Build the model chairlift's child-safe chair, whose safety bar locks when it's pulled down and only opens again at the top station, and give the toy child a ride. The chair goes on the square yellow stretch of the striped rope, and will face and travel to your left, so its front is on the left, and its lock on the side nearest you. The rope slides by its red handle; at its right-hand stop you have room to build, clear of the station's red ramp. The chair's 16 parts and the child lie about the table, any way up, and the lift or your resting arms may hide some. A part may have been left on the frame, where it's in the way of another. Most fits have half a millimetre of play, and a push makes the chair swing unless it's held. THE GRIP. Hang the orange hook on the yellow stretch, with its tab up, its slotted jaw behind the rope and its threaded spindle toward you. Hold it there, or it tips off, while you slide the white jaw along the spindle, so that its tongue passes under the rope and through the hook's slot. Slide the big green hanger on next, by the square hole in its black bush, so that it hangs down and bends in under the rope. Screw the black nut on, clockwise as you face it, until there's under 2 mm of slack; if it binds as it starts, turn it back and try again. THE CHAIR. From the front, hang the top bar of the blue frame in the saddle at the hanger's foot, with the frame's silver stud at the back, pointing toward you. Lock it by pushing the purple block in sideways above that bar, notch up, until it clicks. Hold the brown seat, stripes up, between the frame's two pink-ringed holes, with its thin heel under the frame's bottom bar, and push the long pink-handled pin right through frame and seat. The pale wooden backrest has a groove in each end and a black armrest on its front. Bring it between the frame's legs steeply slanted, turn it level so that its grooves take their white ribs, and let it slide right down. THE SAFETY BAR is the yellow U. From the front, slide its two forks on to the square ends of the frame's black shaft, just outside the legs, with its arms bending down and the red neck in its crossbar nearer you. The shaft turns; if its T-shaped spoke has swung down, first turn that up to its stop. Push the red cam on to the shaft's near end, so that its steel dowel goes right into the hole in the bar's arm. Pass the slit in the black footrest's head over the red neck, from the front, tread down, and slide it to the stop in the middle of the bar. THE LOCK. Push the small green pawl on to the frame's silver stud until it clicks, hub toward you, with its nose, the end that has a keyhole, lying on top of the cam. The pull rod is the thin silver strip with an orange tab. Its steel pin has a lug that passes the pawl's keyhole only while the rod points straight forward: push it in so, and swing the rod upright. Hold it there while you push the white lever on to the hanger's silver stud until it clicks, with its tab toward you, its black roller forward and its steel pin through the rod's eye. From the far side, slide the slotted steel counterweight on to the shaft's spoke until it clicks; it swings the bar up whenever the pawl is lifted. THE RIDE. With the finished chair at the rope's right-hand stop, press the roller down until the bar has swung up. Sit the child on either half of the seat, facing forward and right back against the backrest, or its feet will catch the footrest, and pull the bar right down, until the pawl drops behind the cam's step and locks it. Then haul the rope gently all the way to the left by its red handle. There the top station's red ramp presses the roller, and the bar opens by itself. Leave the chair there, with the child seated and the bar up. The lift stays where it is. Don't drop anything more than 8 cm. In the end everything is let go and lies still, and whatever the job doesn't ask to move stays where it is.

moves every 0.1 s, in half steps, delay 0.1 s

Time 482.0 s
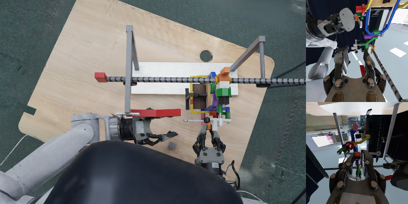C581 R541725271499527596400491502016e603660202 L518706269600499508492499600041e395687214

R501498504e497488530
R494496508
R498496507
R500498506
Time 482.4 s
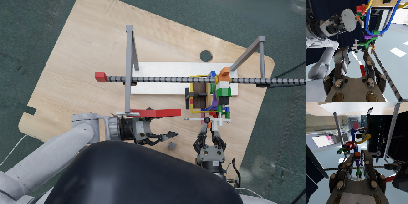C581 R541725272500527596400492502016e602659205 L518706269600499508492499600041e395687214

R500500506
R500500508
R500500506
hold
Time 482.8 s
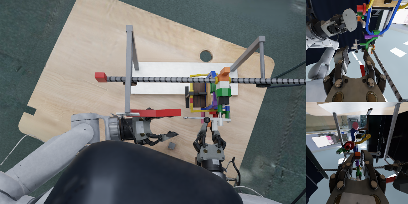C581 R541725273499527596400492502016e602659206 L518706269600499508492499600041e395687214

hold
hold
hold
hold
hold
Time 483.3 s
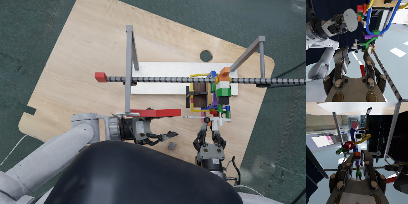C581 R541725273500527596400492502016e602659206 L518706269600499508492499600041e395687214

hold
hold
hold
R500504500505500495490
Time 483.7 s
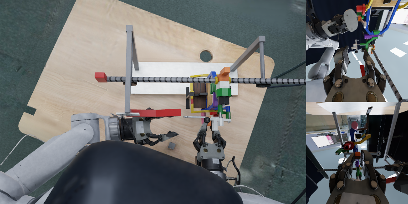C581 R541725273500527596400492502016e602659206 L518706269600499508492499600041e395687214

R500508500510500489490
R500504500507500502490
R499496502500498516490
R502498506498500507490
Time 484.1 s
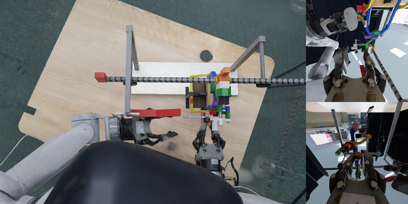C581 R540725274498523597401489501016e601661206 L518706269600499508492499600041e395687214

R504502507500500492490
R501502504500500494490
hold
hold
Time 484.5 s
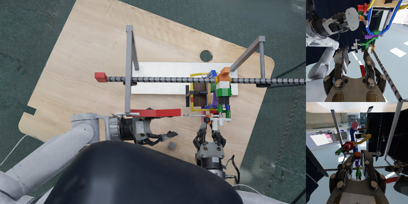C581 R541725275499523597400492501016e601660206 L518706269600499508492499600041e395687214

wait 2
R501500502502498499490
R503500503505498497490
R503498505503498503490
R500496508501498510490
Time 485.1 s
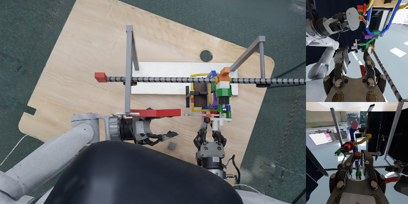C581 R541725276498521598400491500016e601660207 L518706269600499508492499600041e395687214

R502498508501500504490
R502500506501500496490
hold
hold
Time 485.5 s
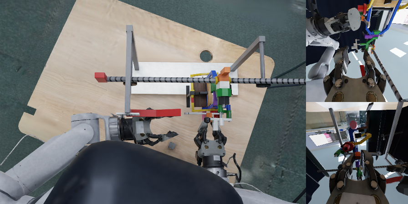C581 R541725276498521598400490500016e601660207 L518706269600499508492499600041e395687214

hold
hold
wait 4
R500492500500500523490
R502484499500498546490
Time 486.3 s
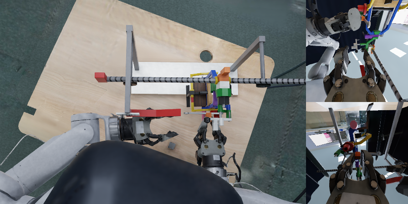C581 R541725277496521598401484500016e602659206 L518706269600499508492499600041e395687214

R508480498499498552490
R512480497499498552490
R514482496499500552490
R515482496499500552490
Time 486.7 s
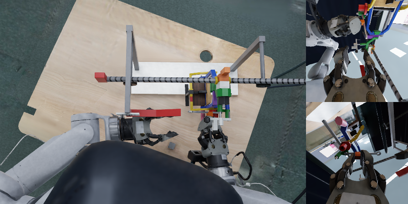C581 R542721277487518597415448498016e605655202 L518706269600499508492499600041e395687214

R515484496499498552490
R518486497499498552490
R520488499499500552490e508486483
R523488500499500552490e507488486
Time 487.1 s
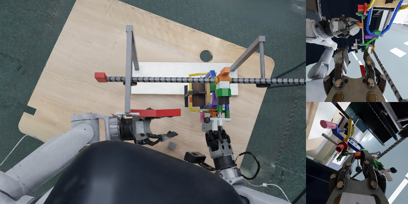C581 R544717276479512597442419497016e607652197 L518706269600499508492499600041e395687214

R522492498499498550490
R524494498499500550490
R524496498497500552490
R522498496497498552490
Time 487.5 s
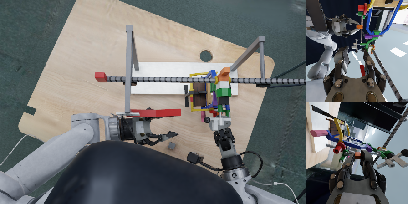C581 R548715276474504597477403498016e608651195 L518706269600499508492499600041e395687214

R516500498499500529490
R508504498500502506490e500506485
R501502496e500506485
R503502495
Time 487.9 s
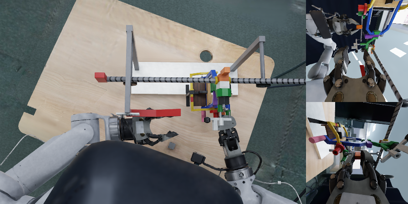C581 R549715277474500597490401498016e608652194 L518706269600499508492499600041e395687214

R501502496
R501504498
R501504498
hold
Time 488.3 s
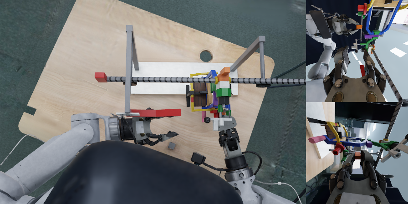C581 R549715276474500597490401498016e608652193 L518706269600499508492499600041e395687214

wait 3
R503498497501498504490
R506496498502498508490
R506494500502498508490
R506492500502498508490
R504494501e500504485
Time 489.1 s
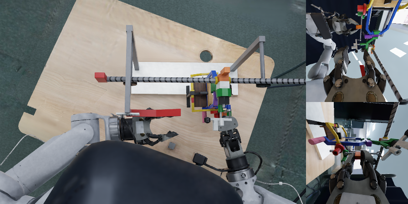C581 R550714276473498596496400497016e608652193 L518706269600499508492499600041e395687214

R502496501e500504485
R502498501
hold
R501496502
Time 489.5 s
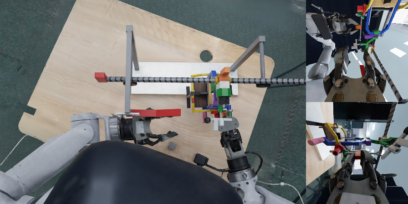C581 R551714276473498596496400497016e608652191 L518706269600499508492499600041e395687214

R501496502
R501496502
R499496502
R499496502
R499496502
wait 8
L516490498500502485500
L531480498503504470500
L551474497505508457508
